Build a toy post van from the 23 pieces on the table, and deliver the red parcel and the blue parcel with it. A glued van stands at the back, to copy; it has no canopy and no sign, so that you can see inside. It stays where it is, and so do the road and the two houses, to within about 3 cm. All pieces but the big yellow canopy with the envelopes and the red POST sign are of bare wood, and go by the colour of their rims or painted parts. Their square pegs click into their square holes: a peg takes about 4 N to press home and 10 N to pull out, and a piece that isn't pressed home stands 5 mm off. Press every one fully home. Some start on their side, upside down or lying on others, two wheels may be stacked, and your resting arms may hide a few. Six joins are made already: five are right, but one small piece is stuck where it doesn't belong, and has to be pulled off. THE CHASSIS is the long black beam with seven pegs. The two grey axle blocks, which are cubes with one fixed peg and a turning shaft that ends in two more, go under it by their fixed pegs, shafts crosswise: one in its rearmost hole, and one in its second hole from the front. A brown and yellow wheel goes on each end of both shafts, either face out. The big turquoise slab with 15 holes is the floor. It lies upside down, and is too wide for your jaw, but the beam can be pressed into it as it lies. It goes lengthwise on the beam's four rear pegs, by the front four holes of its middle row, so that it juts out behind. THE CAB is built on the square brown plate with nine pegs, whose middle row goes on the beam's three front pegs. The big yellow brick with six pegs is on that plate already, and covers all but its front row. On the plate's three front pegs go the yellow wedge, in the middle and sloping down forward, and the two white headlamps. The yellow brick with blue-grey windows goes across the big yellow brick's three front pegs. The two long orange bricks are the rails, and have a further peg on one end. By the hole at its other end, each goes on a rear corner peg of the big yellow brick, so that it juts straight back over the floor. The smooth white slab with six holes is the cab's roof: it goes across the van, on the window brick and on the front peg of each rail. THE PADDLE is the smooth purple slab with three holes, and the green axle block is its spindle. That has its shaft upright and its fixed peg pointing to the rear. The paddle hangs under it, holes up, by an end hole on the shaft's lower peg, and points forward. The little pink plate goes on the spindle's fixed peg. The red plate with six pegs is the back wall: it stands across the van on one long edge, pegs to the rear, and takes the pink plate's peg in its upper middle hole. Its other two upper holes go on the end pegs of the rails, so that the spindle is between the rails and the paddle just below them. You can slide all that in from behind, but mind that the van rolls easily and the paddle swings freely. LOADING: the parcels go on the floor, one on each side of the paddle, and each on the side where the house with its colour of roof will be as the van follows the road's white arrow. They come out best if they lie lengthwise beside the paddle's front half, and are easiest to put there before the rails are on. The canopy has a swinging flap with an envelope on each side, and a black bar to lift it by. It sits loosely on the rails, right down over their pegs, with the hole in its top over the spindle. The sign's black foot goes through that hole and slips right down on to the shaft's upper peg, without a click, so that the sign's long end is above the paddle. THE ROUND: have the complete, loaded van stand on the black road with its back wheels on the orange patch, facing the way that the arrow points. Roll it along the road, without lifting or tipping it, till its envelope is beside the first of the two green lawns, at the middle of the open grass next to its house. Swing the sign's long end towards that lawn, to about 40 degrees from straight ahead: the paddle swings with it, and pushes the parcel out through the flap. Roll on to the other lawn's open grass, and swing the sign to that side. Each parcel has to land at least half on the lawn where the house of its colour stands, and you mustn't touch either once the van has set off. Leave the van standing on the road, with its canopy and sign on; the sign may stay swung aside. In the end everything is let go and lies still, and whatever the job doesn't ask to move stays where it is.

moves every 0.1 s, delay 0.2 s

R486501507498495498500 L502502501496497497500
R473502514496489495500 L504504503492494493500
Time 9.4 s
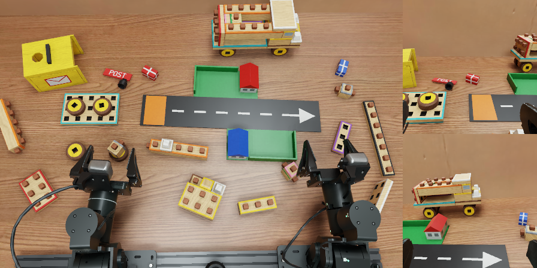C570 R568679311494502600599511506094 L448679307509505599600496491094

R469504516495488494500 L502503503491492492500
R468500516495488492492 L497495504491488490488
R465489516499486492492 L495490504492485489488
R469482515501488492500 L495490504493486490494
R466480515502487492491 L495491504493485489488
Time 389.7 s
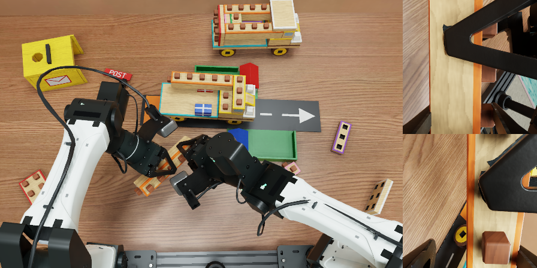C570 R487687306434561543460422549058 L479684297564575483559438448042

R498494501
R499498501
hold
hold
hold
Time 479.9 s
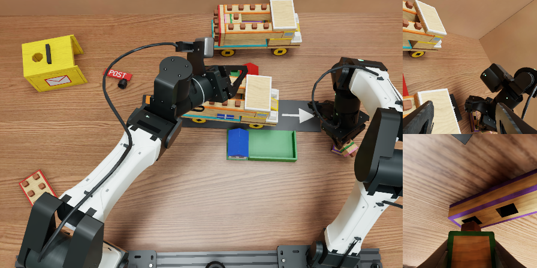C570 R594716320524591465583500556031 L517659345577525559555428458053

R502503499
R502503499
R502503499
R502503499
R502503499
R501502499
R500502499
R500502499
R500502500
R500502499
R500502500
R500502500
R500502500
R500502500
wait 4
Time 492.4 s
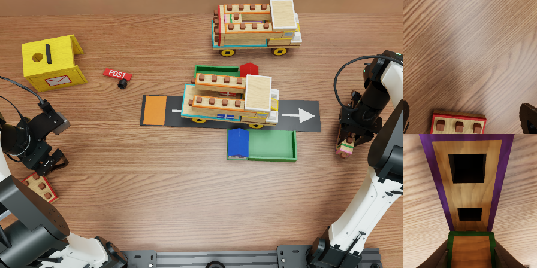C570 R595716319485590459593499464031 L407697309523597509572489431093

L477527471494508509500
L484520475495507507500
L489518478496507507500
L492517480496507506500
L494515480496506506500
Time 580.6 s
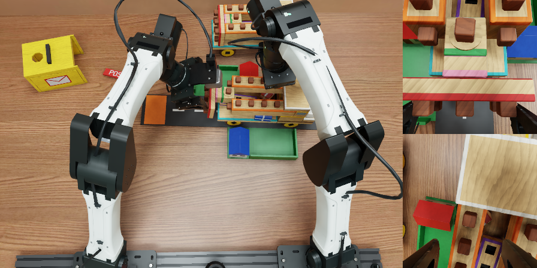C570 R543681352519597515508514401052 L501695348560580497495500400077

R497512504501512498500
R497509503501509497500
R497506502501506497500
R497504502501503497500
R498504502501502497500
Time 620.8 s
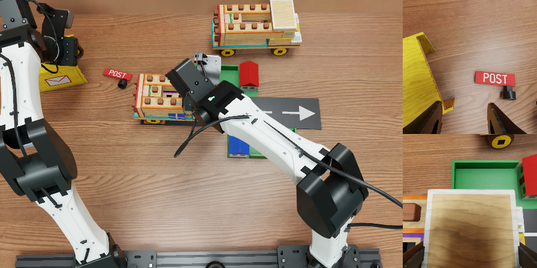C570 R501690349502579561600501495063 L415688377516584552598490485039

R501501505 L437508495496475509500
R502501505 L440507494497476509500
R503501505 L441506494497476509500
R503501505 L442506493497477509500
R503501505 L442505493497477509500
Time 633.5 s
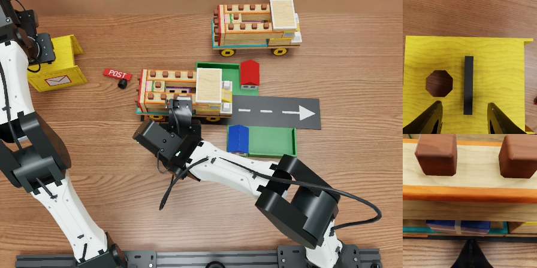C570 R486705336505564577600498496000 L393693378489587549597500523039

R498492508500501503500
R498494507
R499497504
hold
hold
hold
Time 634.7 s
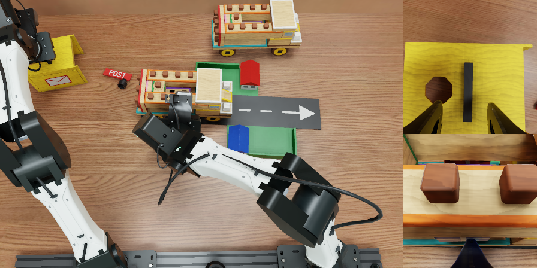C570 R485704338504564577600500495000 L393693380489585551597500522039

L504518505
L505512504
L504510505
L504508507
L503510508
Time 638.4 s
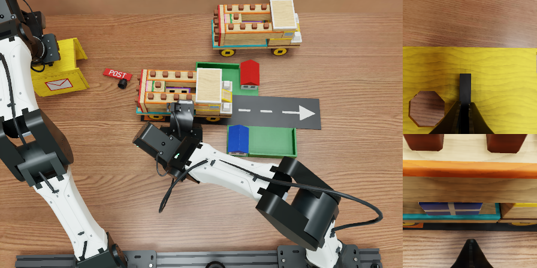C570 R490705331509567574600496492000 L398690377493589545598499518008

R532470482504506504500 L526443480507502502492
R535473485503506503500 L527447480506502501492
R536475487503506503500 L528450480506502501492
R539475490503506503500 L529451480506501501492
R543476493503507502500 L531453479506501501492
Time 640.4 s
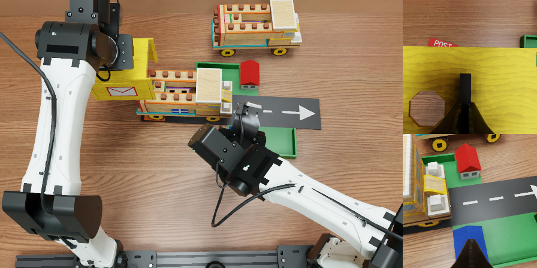C570 R523684322519564574597499475000 L456657352503588547600497499008

L528491491505497501492
L516490493505496501492
L510492499506496501492
L506495503506497501492
L507498505505498501492
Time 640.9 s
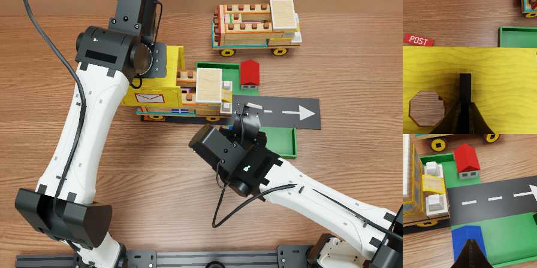C570 R523684322519564574597499475000 L470658349504588547600498496009

L506499505504498501492
L505500506504498501492
L503502506503498501492
L503503505503498501492
L502502505503498501492
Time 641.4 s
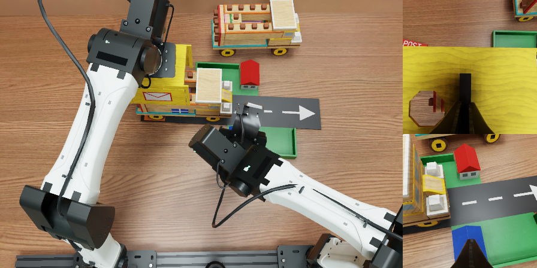C570 R523684322519564574597499475000 L474659350505587549600497494009

L503502505503498501492
L502502505503498501492
L500501504503497501492
L498499503502497501492
L496498502502497501492
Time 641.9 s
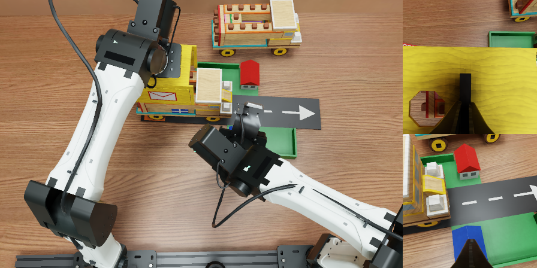C570 R523684322519564574597500475000 L476661351506587549600497493009

L496497503503497501492
L496498503503497501492
L496498502503497501492
L497498501502498501492
L498496500
L499495500
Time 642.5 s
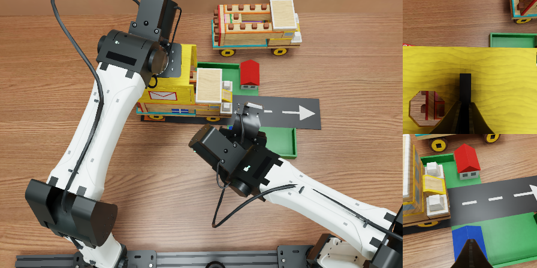C570 R523684322519564574597500475000 L476662352504587550600498495009

L500495500
L500496499
L500496499
L500496499
L500496499
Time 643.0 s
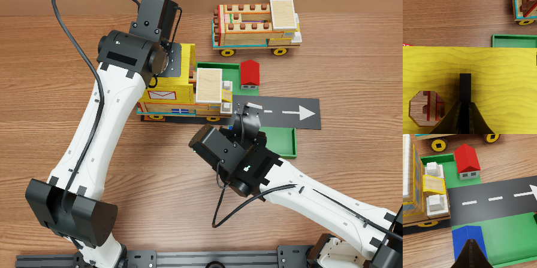C570 R523684322519564574597500475000 L475662352504586551600499496009

L500496499
L501499498
L502502498502500500492
L502504498
L502505498
L500504499
L499503499
L499502499
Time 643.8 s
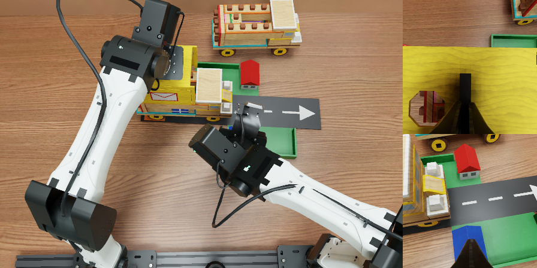C570 R523684322519564574597500475000 L477664352504586552600499495009

L499501499
L499502499
L499503499
L500505499
L500505499
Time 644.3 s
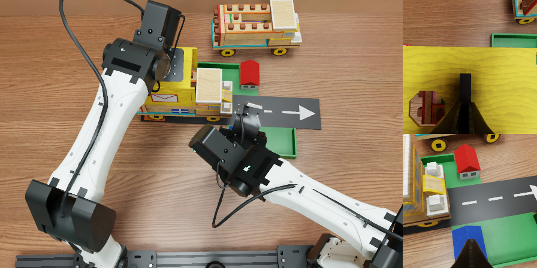C570 R523684322519564574597500475000 L476665352504586552600499495009

L500503499
hold
hold
hold
hold
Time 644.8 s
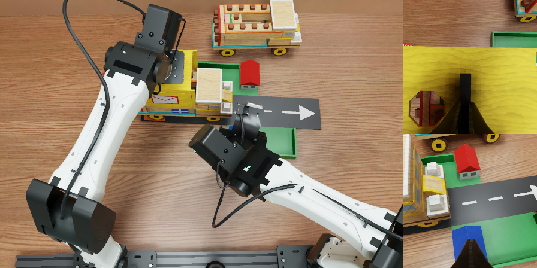C570 R523684322519564574597500475000 L477667352504586552600499495009

hold
hold
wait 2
L501507502499500501492
L501513503498499501492
L502518502
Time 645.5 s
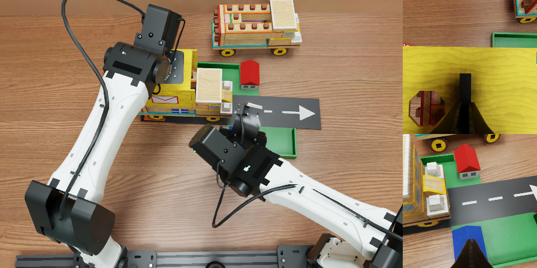C570 R523684322519564574597500475000 L477667352503585552600499495009

L503523502
L502519501
L501516501
L500515502
L501516501
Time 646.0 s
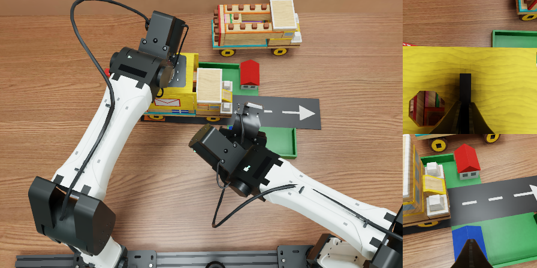C570 R523684322519564574597500475000 L477671352503585552600499496009

L501515501
L501513500
L500513500
L500513500
L500512499
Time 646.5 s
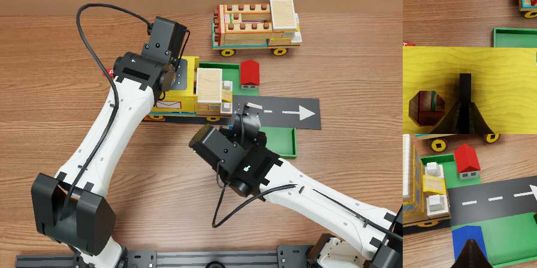C570 R523684322519564574597500475000 L478676352503586552600499496009

L500508499
L500505499
L500502501
hold
hold
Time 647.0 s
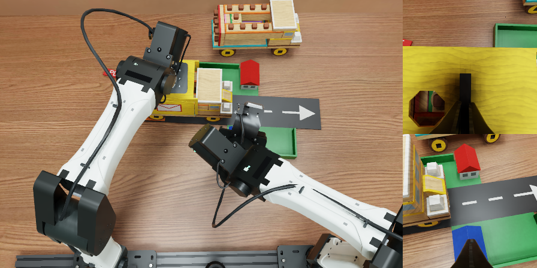C570 R523684322519564574597500475000 L478678352502586551600499496009

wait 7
L502501500
L503501499
L503504499
L502508499
L501509499
L500510498
L500508498
L500508498
L500509498
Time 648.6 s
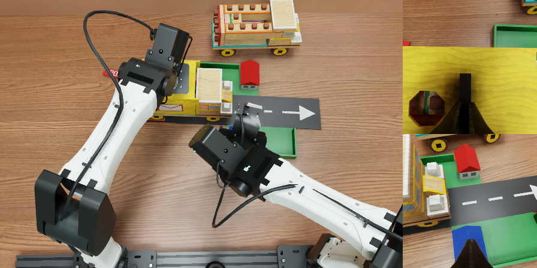C570 R523684322519564574597500475000 L479680352503586552600499496009

L500510498
L500512497
L500513498
L500514497
L500511497
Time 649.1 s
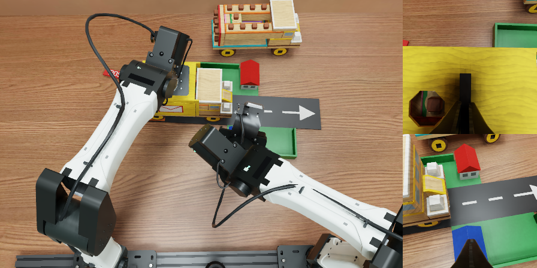C570 R523684322519564574597500475000 L479682352503586552600499496009

L500510497
L500510498
L499510498
L499510497
L498510497
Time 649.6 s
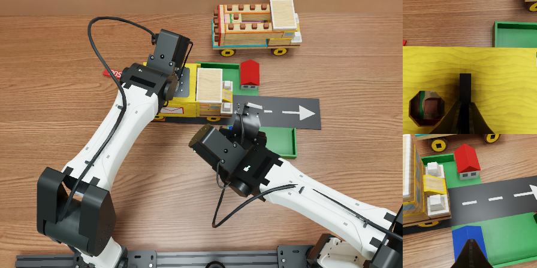C570 R523684322519564574597500475000 L479683352503585552600499496009

L498510497
L498510498
L498510498
L498510498
L499509498
L499509498
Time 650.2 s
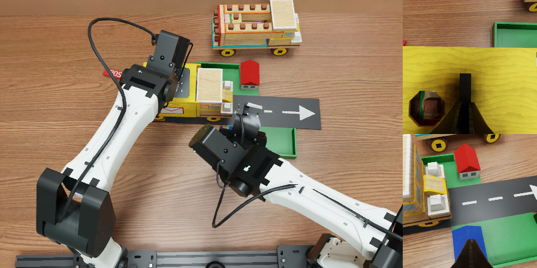C570 R523684322519564574597500475000 L479683352503585553600499496009

L499509498
L499509498
L499509498
L499509498
L499509498
L498508499
L499503500
hold
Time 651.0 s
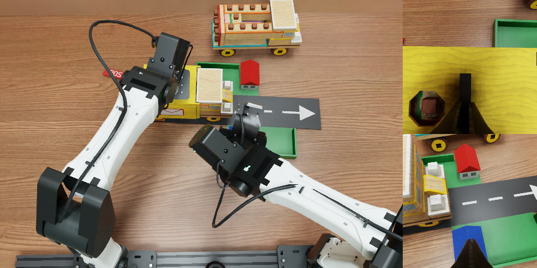C570 R523684322519564574597500475000 L479685351502586552600499496009

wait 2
L500500500500500500492
L500500500500500500528
L500500500500500500528
L500499500500500500519
hold
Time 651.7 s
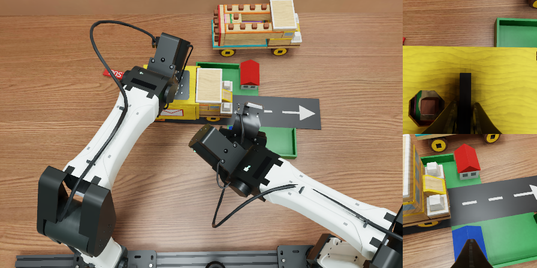C570 R523684322519564574597500475000 L479685351502586552600499496035

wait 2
L501497500
L501495499
L501490497
L501485496
L502477493
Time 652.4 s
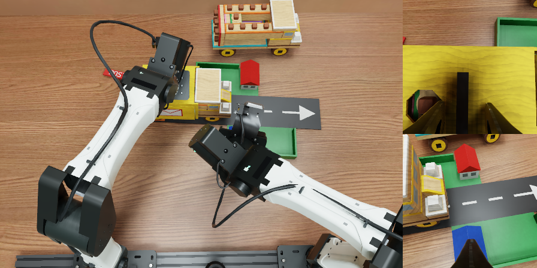C570 R523684322519564574597500475000 L478685351502586551600500497035

L502470491503500499500
L488459496499504499500
L474447503496507499500
L467452518498509497505
L466475526498509497505
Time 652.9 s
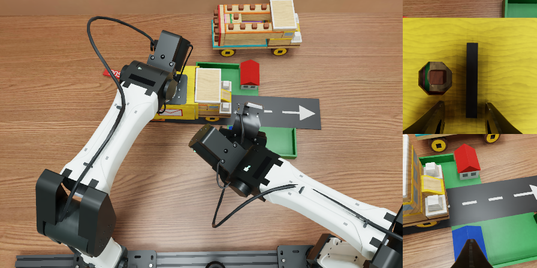C570 R523684322519564574597500475000 L474679345499592540600503496035

L472496522495511499500
L476507521494512499505
L477507523496511498505
L477507523498510498500
L479512521498510498505
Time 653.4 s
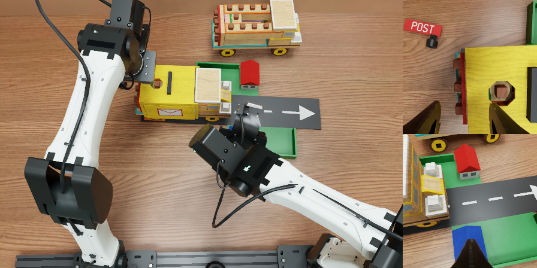C570 R523684322519564574597500475000 L456678355501595530599503489044

L480517520498509498505
L482518519498509498500
L484522518498508498505
L486524518498508499505
L488524517499507499500
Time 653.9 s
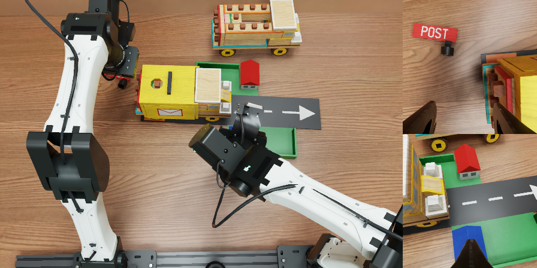C570 R523684322519564574597500475000 L447688361502597522599502483051

L489526517500506499500
L490526517501506498500
L491525516501505498500
L495517513502504498500
L498513512502504498500
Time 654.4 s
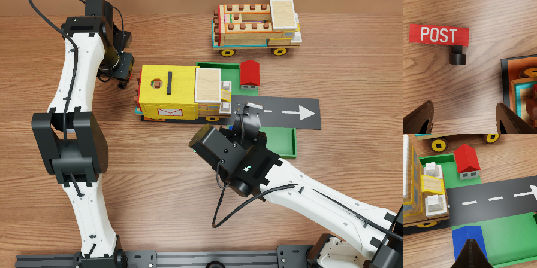C570 R523684322519564574597500475000 L442703365502599515598501478053

L499510511503504498500
L499512510503503498500
L499511509502503498500
L500510506501502498500
L500510505501502498500
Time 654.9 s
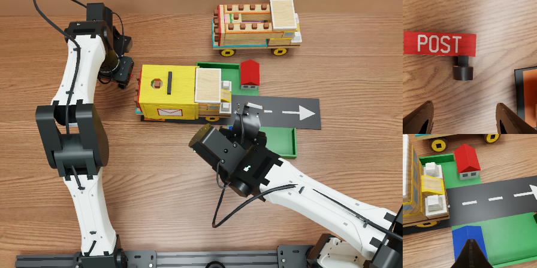C570 R523684322519564574597500475000 L440709367502599514597502476053

L500508506502502498500
L500507506502502498500
L499509504501502498500
L499509504501502498500
L500506504501501498500
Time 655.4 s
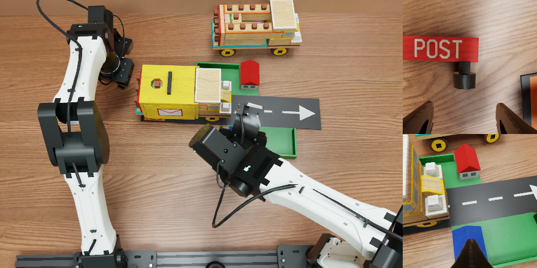C570 R523684322519564574597500475000 L440713368502599513597501475053

L501503503502501497500
L501501503502501497500
L501500503502501497500
L501500502501501498500
L502500502501501498500
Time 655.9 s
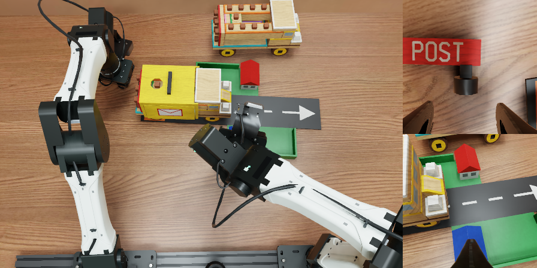C570 R523684322519564574597500475000 L440715368502599513597501475053

L501500502
L501500502
hold
hold
hold
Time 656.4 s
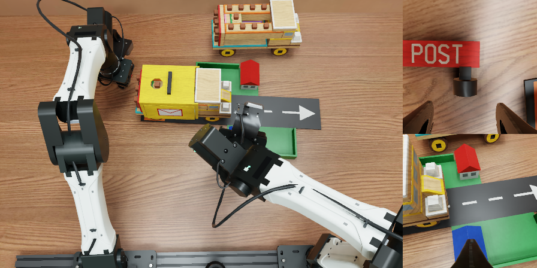C570 R523684322519564574597500475000 L440715369504599514597500474053

hold
L500507500
L499513500501500500500
L499514497
L501513496
L501510499
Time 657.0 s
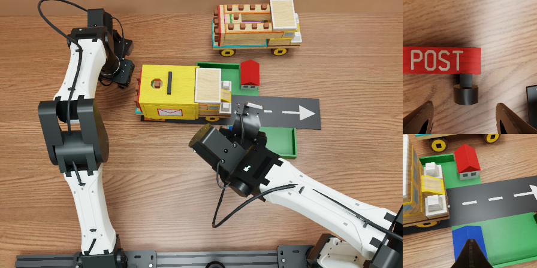C570 R523684322519564574597500475000 L440718369504599515596500474053

L502510500
L503512499
L503509498
L502509499
L502508501
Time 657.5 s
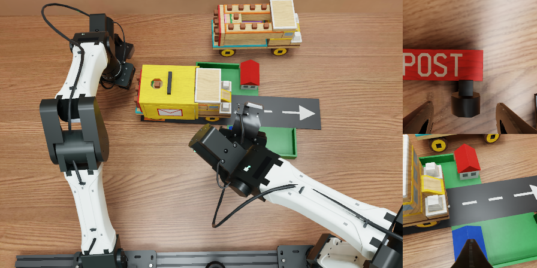C570 R523684322519564574597500475000 L440721370504599515596500474053

L502509502
L502506501
L502501502
L502498502
L502497502
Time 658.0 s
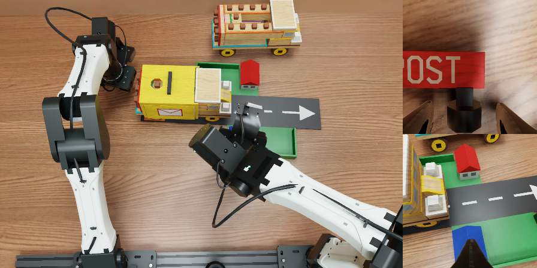C570 R523684322519564574597500475000 L440724370504599514596499474053

L502498502
L502498502
L502498502
L501498502
L500498502
L500498502
L500498502
L500498502
L500498502
L500498502
L500498502
L500498501
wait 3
L500499500500501500460
L500499500500501500460
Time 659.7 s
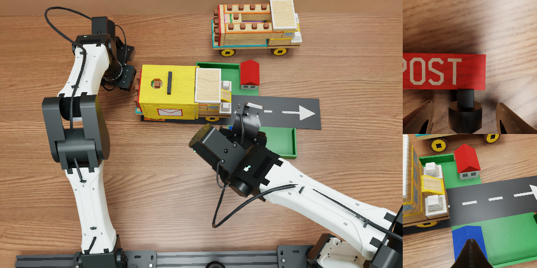C570 R523684322519564574597500475000 L440724370504599514597500474053

L500499500500501500476
L500500500500501500488
L500499500500501500488
L500499500500501500488
hold
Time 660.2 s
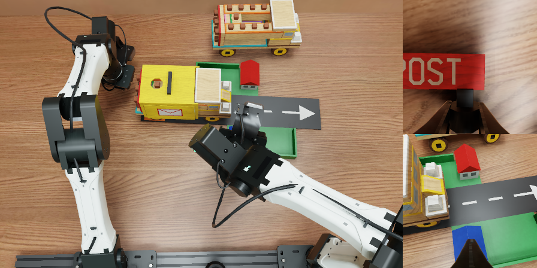C570 R523684322519564574597500475000 L440724370504599514597500474023

hold
hold
hold
R502499501496504505500 L500493501
R504497502491508510500 L500486502
R504494504489511516514 L499476501
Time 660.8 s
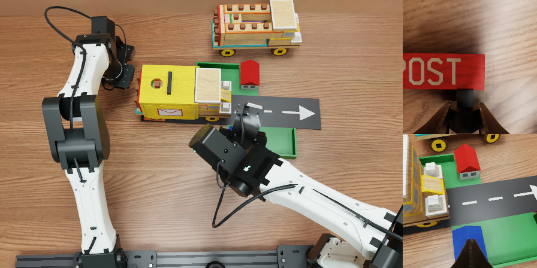C570 R524685321521566572596499474000 L440722371504599515596500474023

R500492507489513520509 L498470498
R499496505488512519514 L499462495
R497497504489510518507 L500453496
R496499503490509516505 L500447497504499500490
R497500503489508514509 L501440497506499501490
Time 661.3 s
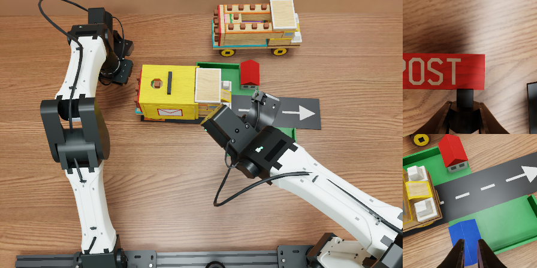C570 R528681323518577561591512459017 L440715368505599510596498473023

R498500503489508514509 L503436496507499501490
R498499504490508514500 L504435494507499501490
R496500503492506511500 L503450497507499501490
R496499503492506511509 L507453495507500501490
R497499503490507511509 L511452490506501502490
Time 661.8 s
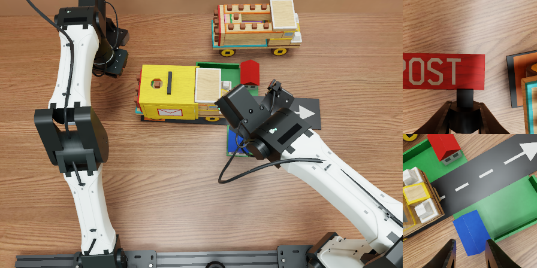C570 R529680323511586551583520448026 L440697366504599512596499473023

R499498504490508512500 L513447488506501502490
R499497505489509514500 L515441488513505505490
R500496504488510516500 L515441487518508508490
R498497504490508514500 L512454485514507508490
R497497504489508515500 L513462482513509510490
